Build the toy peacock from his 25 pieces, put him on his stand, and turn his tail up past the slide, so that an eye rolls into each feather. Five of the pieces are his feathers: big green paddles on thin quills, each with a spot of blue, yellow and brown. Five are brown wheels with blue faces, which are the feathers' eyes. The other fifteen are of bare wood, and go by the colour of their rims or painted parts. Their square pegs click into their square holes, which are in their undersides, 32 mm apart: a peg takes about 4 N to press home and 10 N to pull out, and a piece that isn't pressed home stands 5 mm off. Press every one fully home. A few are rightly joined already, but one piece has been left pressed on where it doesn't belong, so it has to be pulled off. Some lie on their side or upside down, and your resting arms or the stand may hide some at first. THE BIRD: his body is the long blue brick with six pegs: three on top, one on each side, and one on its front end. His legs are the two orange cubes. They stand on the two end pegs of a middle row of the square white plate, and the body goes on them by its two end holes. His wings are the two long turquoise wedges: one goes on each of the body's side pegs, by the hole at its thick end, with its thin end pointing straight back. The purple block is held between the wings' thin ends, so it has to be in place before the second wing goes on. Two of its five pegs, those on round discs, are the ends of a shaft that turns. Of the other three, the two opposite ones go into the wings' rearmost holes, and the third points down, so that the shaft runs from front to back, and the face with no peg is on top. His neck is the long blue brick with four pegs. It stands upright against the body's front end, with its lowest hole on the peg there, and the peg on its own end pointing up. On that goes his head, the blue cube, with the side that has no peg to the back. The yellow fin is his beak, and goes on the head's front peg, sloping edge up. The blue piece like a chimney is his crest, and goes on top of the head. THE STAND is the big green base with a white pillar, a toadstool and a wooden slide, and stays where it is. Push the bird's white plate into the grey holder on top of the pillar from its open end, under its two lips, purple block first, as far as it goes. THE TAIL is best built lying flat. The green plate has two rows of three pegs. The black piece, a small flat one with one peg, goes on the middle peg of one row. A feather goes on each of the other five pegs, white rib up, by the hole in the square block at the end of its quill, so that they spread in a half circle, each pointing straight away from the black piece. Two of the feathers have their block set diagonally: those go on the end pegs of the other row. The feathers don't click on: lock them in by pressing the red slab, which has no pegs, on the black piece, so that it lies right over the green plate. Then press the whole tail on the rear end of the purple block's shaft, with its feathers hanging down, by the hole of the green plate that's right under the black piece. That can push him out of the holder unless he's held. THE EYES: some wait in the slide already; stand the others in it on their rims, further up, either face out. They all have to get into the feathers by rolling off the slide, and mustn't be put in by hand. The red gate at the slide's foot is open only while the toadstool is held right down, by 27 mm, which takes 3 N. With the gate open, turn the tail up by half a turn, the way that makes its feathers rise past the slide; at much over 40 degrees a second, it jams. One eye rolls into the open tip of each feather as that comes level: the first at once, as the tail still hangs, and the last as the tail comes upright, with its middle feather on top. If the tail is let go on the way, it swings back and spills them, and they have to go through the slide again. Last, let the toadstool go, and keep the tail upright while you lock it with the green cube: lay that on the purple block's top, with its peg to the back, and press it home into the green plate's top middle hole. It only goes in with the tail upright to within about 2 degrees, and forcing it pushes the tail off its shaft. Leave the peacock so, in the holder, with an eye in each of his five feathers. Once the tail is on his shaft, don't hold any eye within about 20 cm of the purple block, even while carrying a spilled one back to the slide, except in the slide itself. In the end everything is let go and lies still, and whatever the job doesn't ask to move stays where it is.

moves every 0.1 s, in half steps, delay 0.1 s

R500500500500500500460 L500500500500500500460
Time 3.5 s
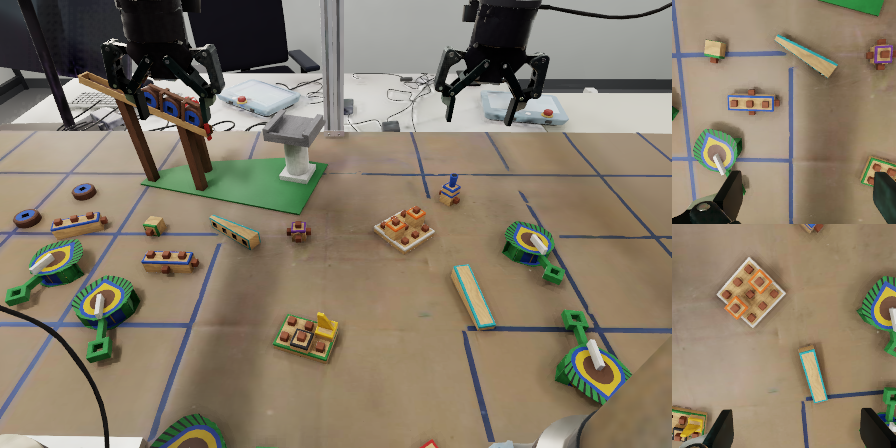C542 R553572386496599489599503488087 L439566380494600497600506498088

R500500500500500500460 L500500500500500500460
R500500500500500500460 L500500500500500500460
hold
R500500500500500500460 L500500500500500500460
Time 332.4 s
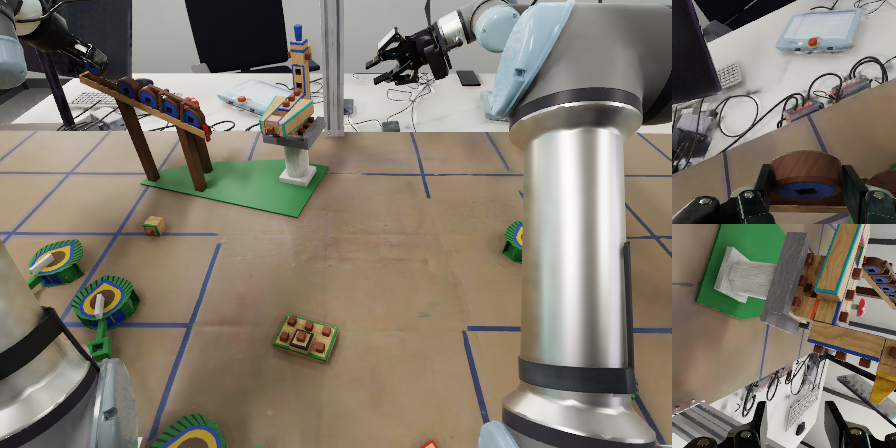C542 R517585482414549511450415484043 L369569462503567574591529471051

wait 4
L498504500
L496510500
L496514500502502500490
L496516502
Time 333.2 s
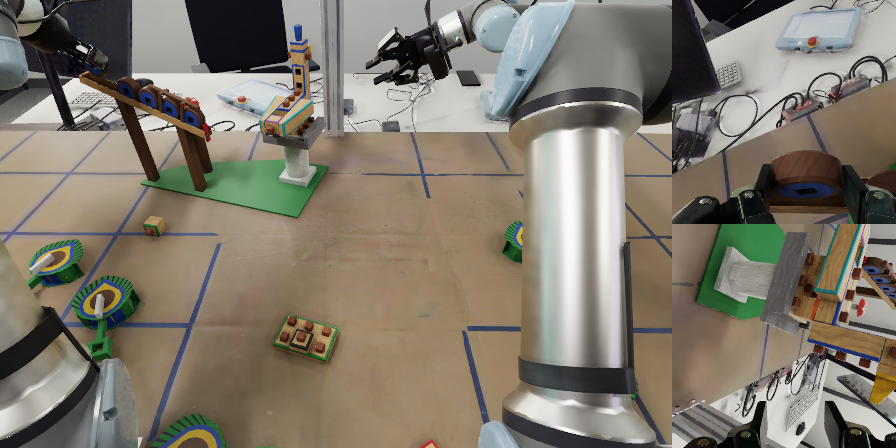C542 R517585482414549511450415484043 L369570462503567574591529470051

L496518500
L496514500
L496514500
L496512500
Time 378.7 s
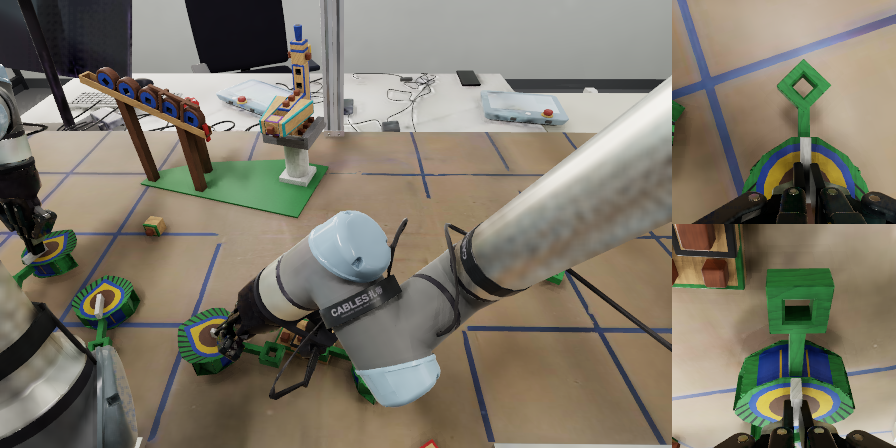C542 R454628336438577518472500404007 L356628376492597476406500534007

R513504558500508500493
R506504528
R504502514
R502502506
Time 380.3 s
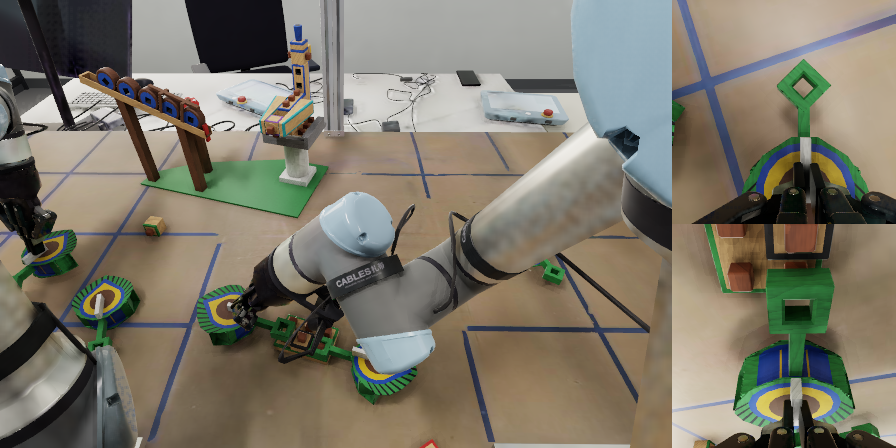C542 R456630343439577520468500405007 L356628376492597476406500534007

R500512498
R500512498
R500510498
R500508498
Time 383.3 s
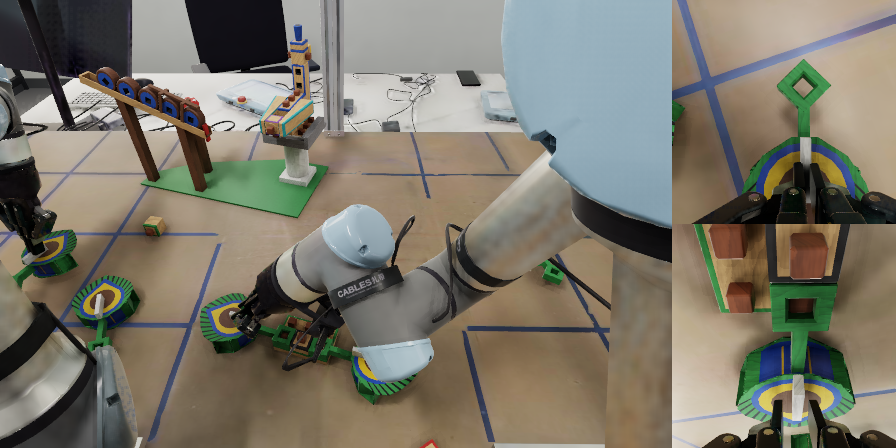C542 R457634343439577520469500405021 L356628376492597476406500534007

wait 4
R504492498
R510486496
R516478494
R522474492
R518478494
R514486496
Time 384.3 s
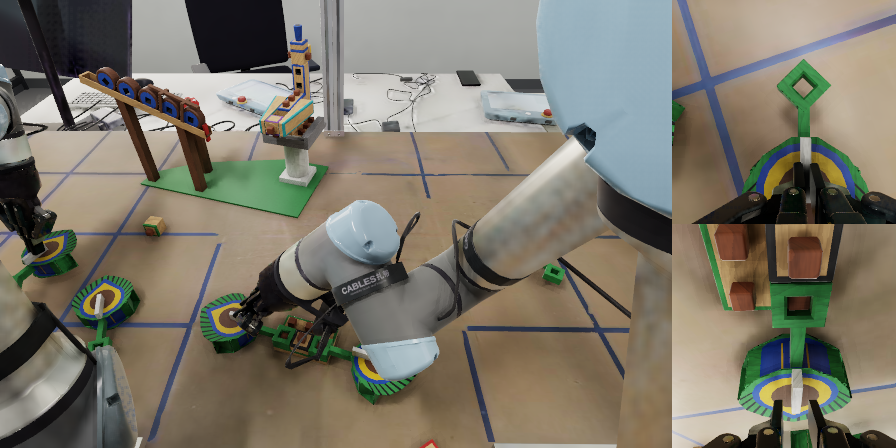C542 R458631343439576520469500405021 L356628376492597476406500534007

R510492496
R506496498
R504498498
hold
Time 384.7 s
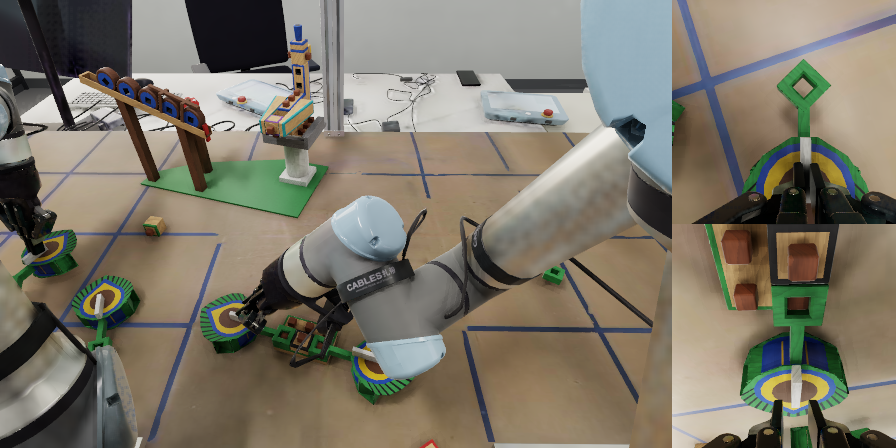C542 R459630342439576520469500405021 L356628376492597476406500534007

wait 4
R516498514500506496500
R550490535498516486500
R569488547498520482500
R562488541498518484500
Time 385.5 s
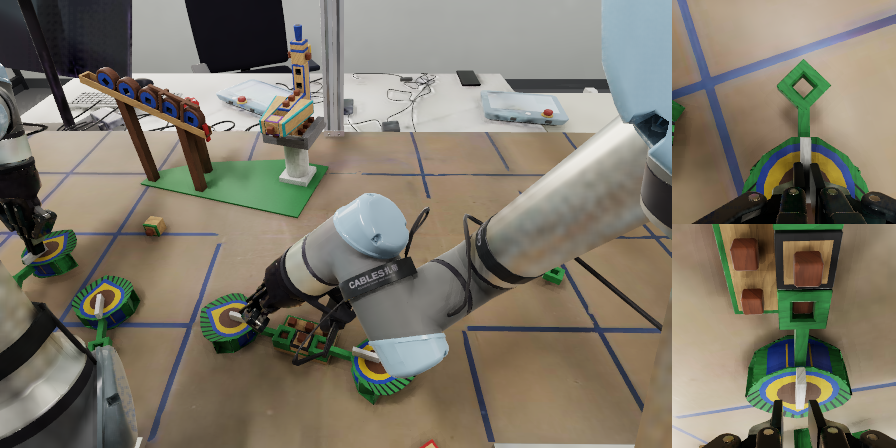C542 R463629344442578522466501406021 L356628376492597476406500534007

R544492530498514488500
R526496516498508492500
R514498508500504496500
R506498504
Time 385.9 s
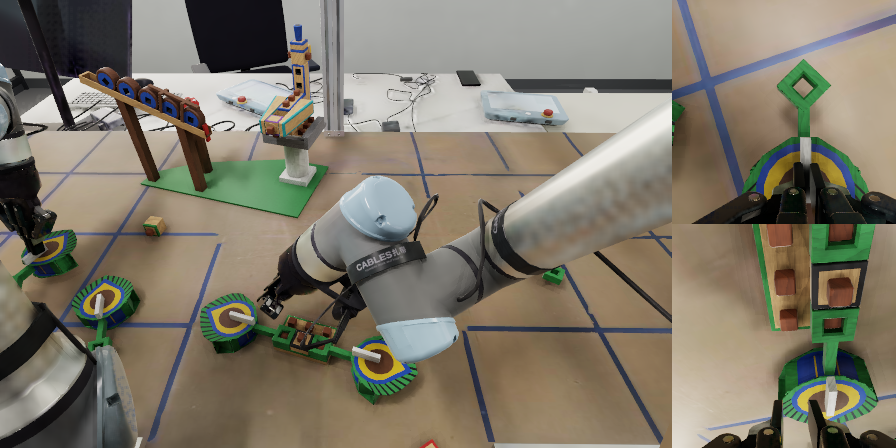C542 R468628348447581524461502408021 L356628376492597476406500534007

R502498504
hold
hold
hold
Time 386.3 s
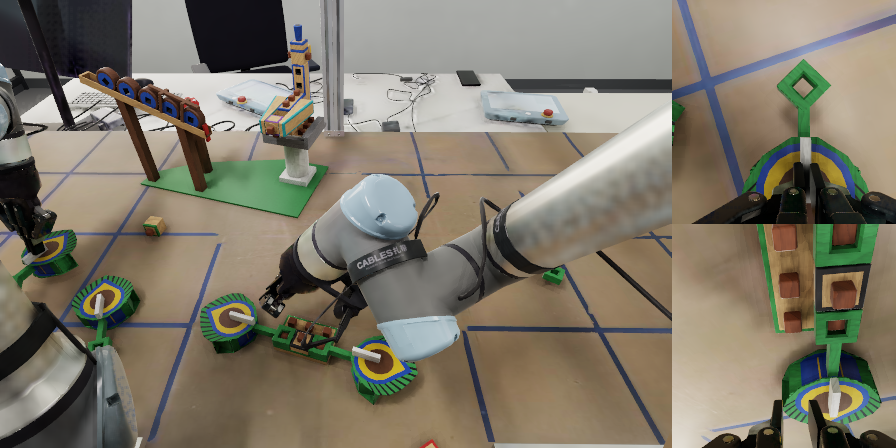C542 R468628348447581525461502408021 L356628376492597476406500534007

R504502508498502500500
R520506532496508496500
R547514567492518490500
R583522607486528482500
R626528645480540474500
R670532672474550468500
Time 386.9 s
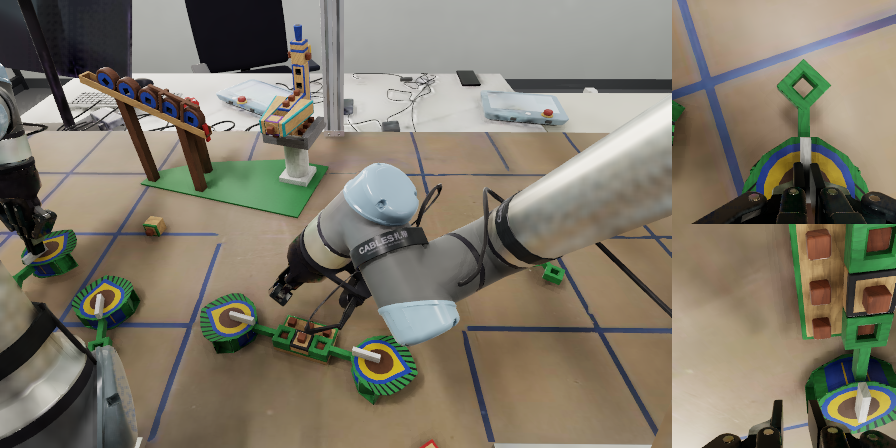C542 R475630357454585525453501412021 L356628376492597476406500534007

R714532688470558464500
R678524646474546472500
R710520644470550470500
R744512635466554468500
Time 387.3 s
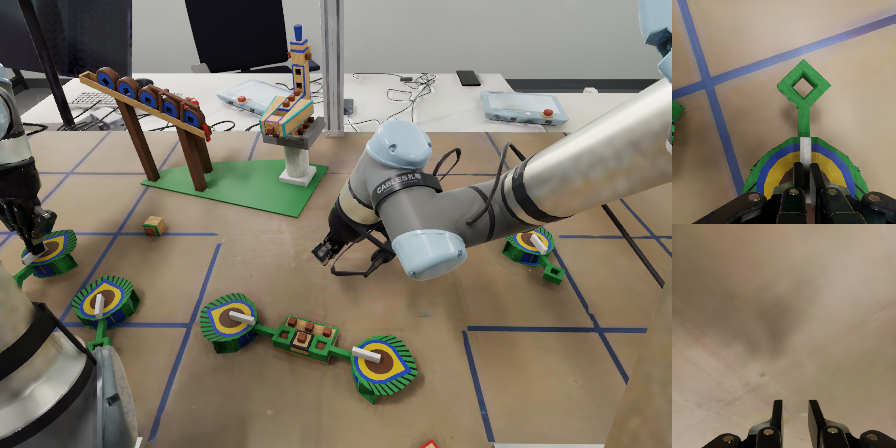C542 R498633378471593524435499424021 L356628376492597476406500534007

R699508604472544474500
R739502597466548472500
R767492581462552470500
R719492560468542476500
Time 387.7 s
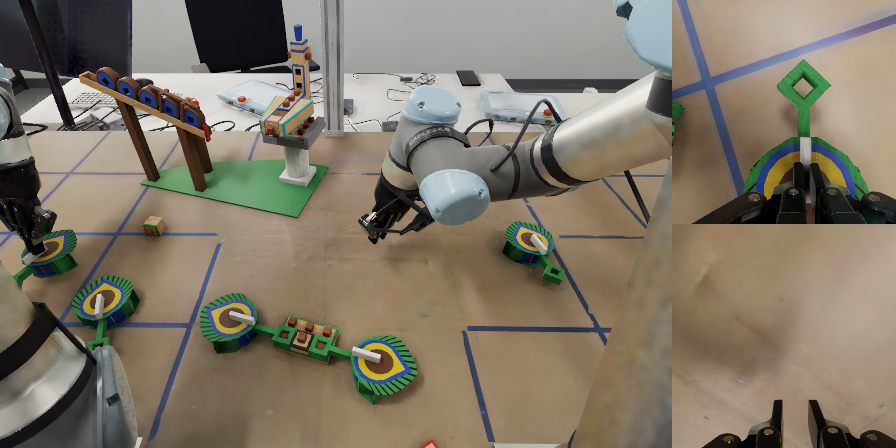C542 R525634392486598515421499439021 L356628376492597476406500534007

R747482545462546476500
R762474525460548476500
R710476514468538482500
R726468497464540482500
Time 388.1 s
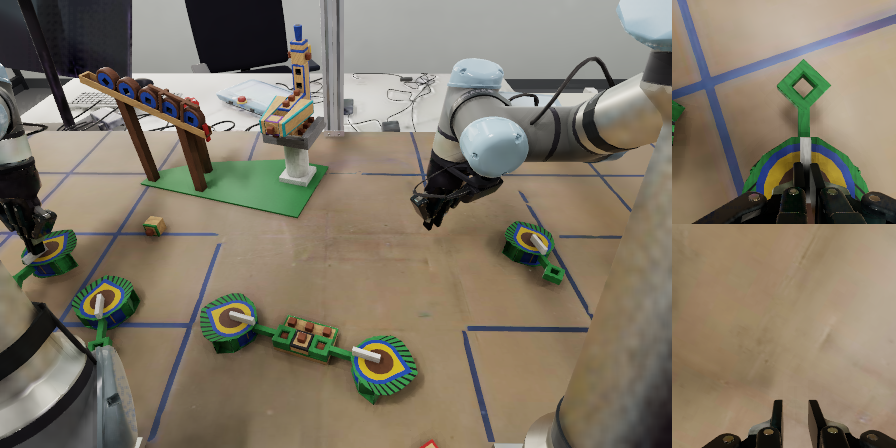C542 R555632397498600501411499455021 L356628376492597476406500534007

R724460482462540484500
R728454469462540484500
R714452460462538486500
R682456458468532490500
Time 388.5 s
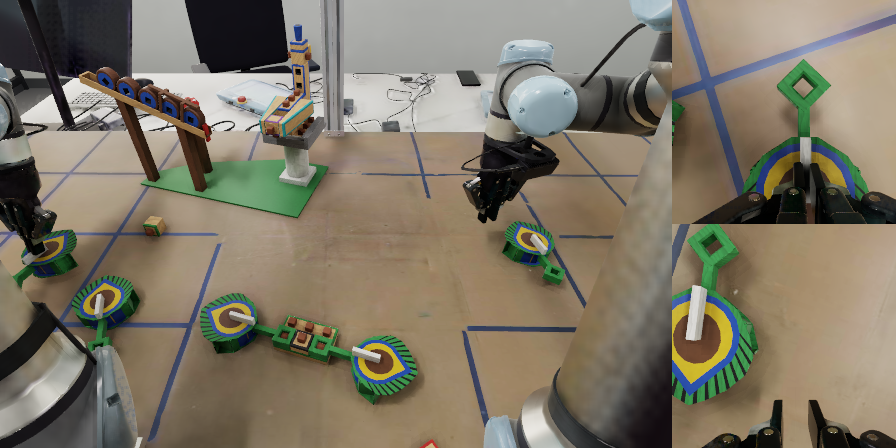C542 R582627395504599486404500471021 L356628376492597476406500534007

R634466463476524494500
R586478473484516496500
R550488483490510498500
R526494492494506498500
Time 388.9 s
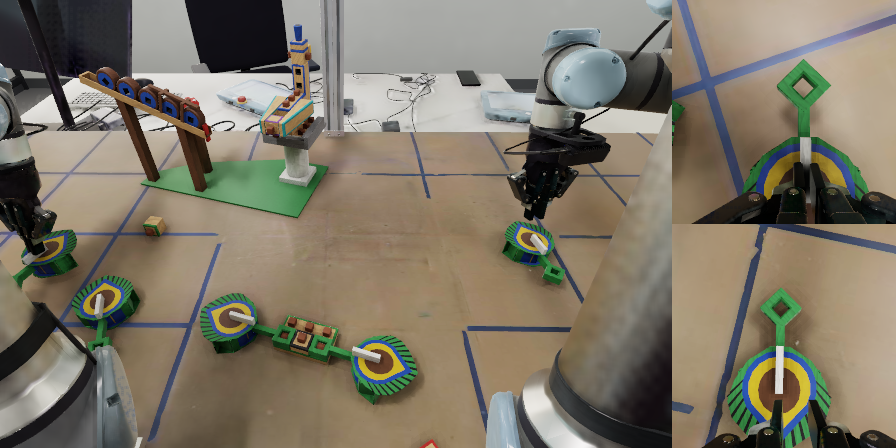C542 R597622391505597476402500480021 L356628376492597476406500534007

R512498496
R504500498
hold
hold
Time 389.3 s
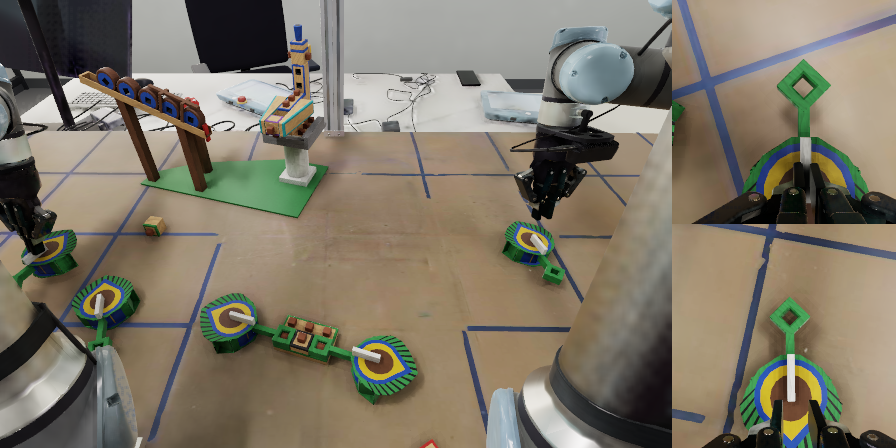C542 R598622391505597475402500481021 L356628376492597476406500534007

hold
R502510494500500500512
R504518488500500500512
R506528486502500500512
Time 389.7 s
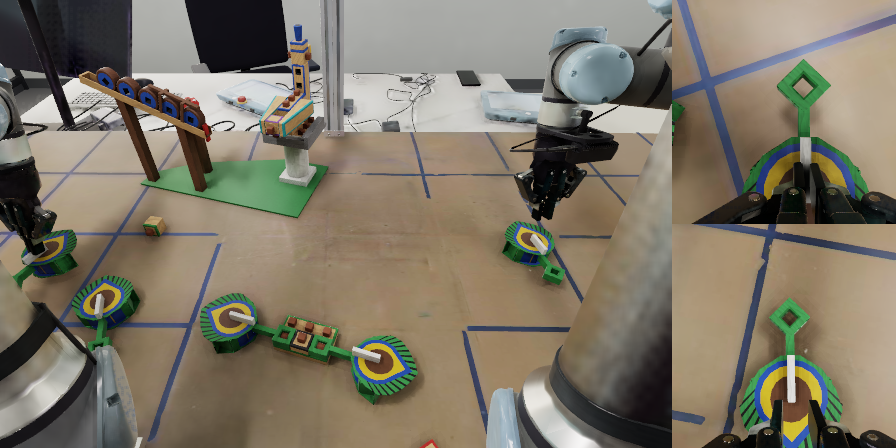C542 R599622391505597474402500482021 L356628376492597476406500534007

R506536482500500500512
R504540482
R504542484
R502532488
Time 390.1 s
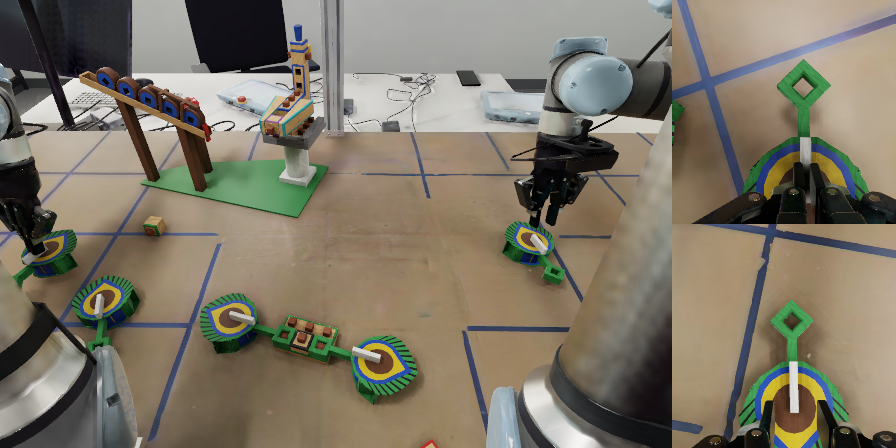C542 R599627389505597475402500482033 L356628376492597476406500534007

R502532490
R502532490
R500528490
R500528490
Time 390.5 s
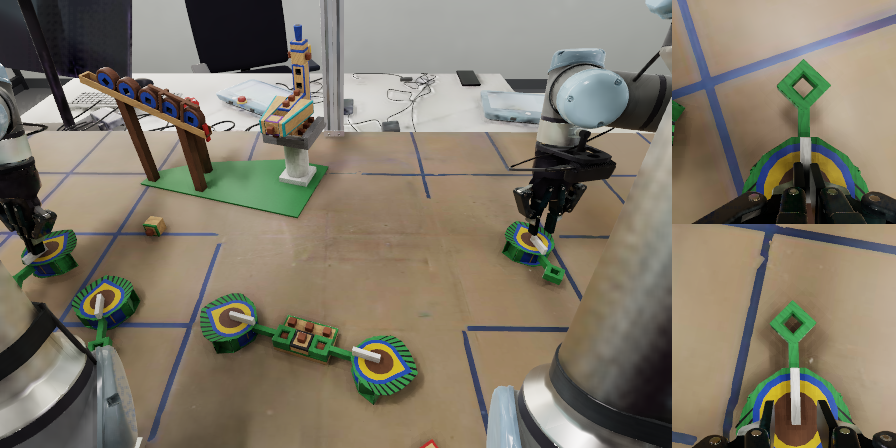C542 R600630388505597474402500482033 L356628376492597476406500534007

R500528492
R500522494
R500518494
R500516494
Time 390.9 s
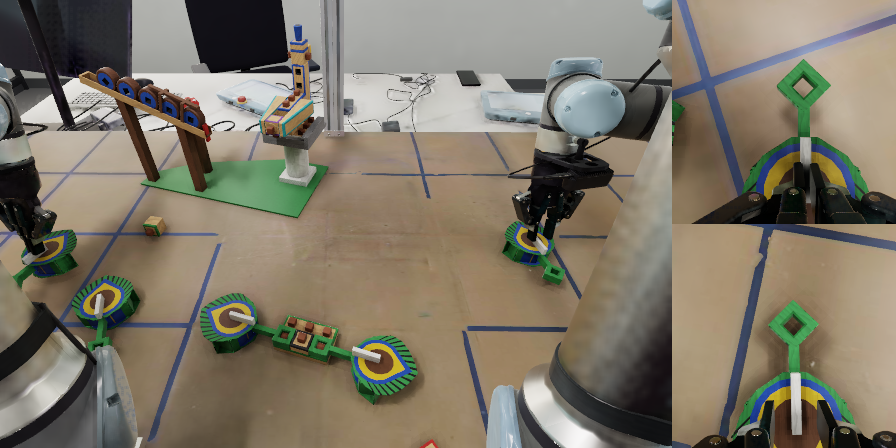C542 R600633387505597474402500482033 L356628376492597476406500534007

R500512496500500502467
R500508496500500502467
R500506498500500502467
R498504498
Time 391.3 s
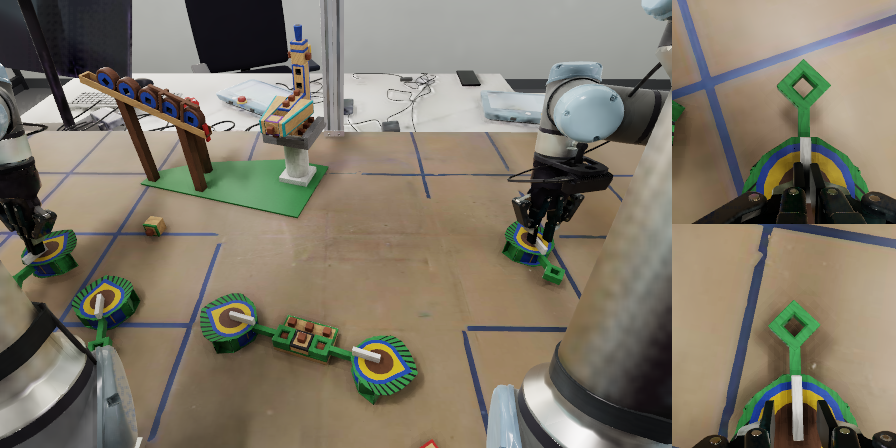C542 R600634386505597474402500482019 L356628376492597476406500534007

R498502498500498500480
R498502498500498500493
R498502498500498500493
R498502498500500500493
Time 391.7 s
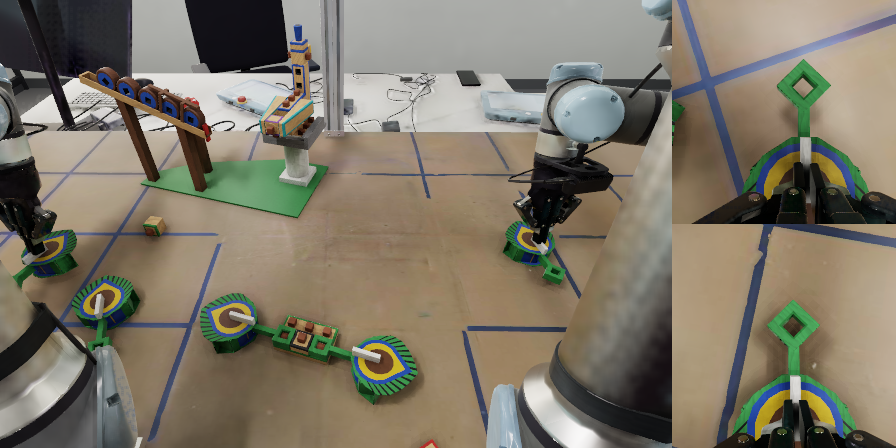C542 R600635387505597475402500482007 L356628376492597476406500534007

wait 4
R498492498
R498482498
R498474498
R498464500
R500458502
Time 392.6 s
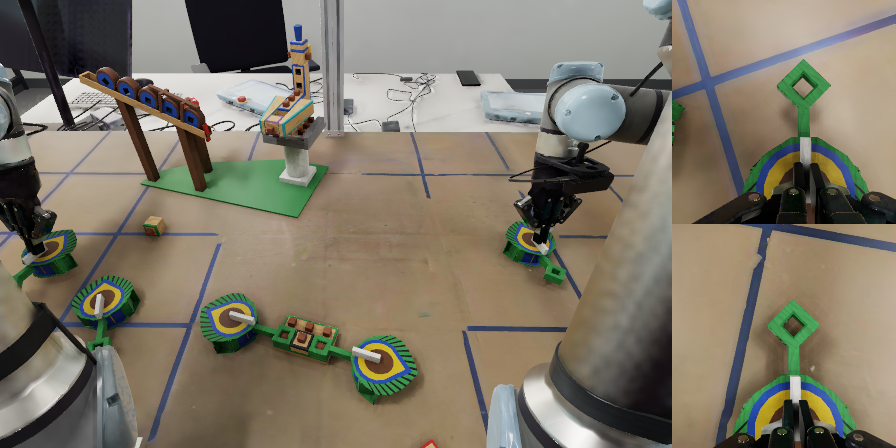C542 R600633386505596474402500482007 L356628376492597476406500534007

R500458502
R500466502
R500476502
R500484502
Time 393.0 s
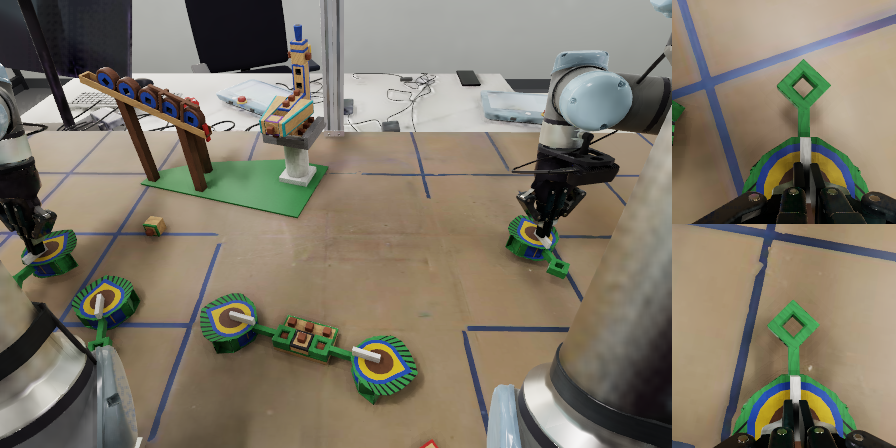C542 R600629386505596474402500482007 L356628376492597476406500534007

R500490502
R500492502
R500494502
hold
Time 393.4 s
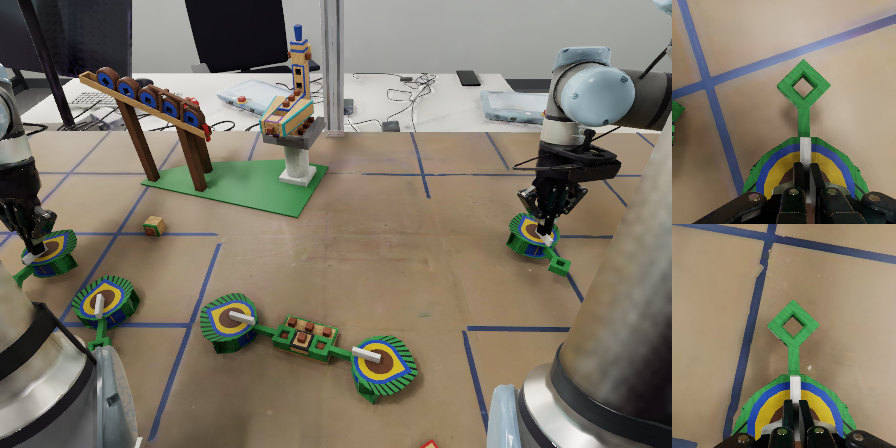C542 R600628386505597474402500482007 L356628376492597476406500534007

hold
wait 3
L510496502502498500493
L536488510504492500493
L574478519508484502493
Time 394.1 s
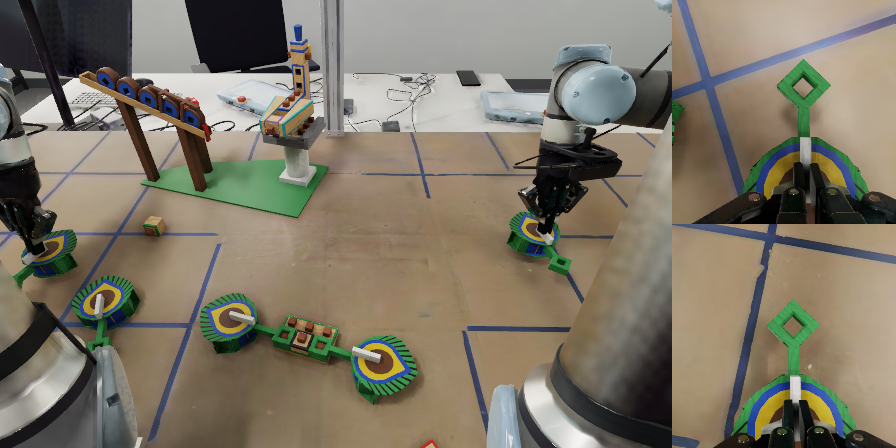C542 R600627386505597475402500482007 L356627376492597476406500533007

L618464527512474502493
L652454530514466500493
L676448528514462500493
L680446520514460498493
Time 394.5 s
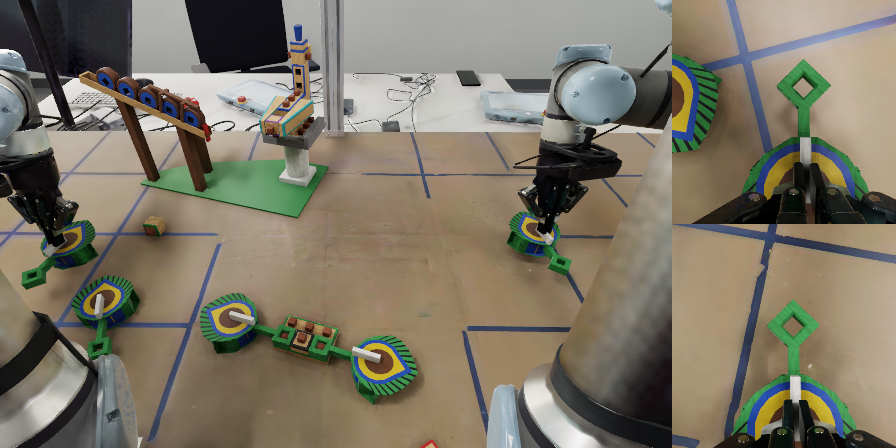C542 R600627386505597475402500482007 L371623380493598480403498523007

L666450512512464498493
L632460507510472498493
L590472503506480498493
L554484499504488498493
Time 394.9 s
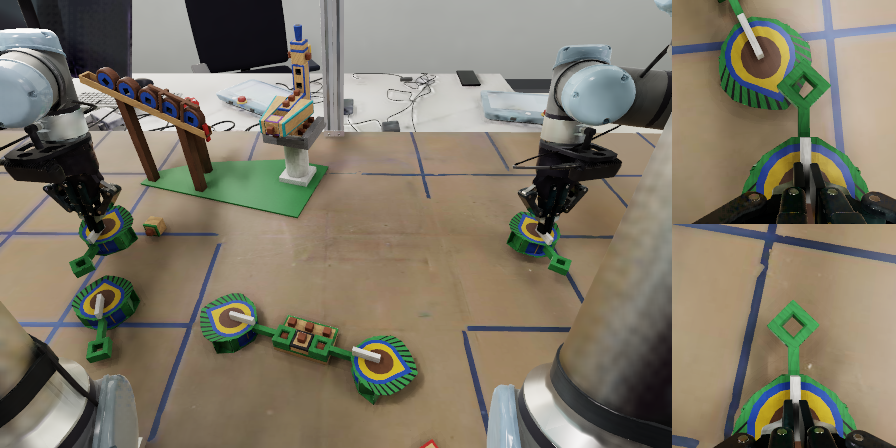C542 R600628386505597475402500482007 L390617381497599485400498508007

L528492500502494498493
L514496500
L506498498
L504498498
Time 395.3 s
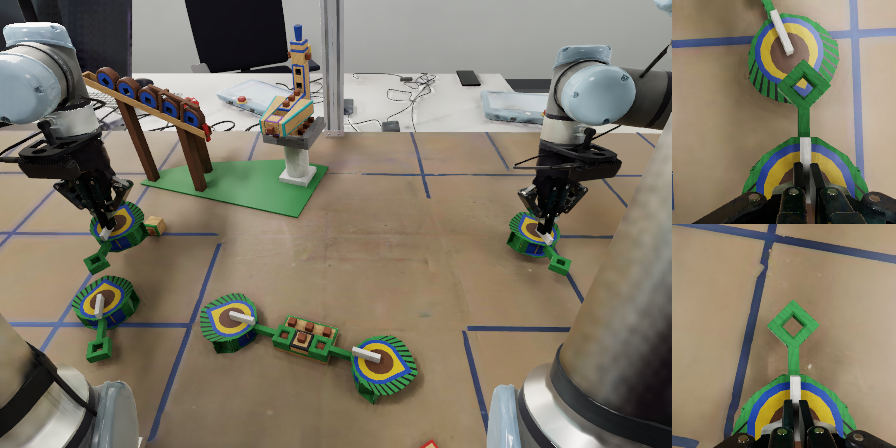C542 R600628386505597475402500482007 L392617381498599485400499506007

hold
L508500500
L528504502500494500493
L560508503500488498493
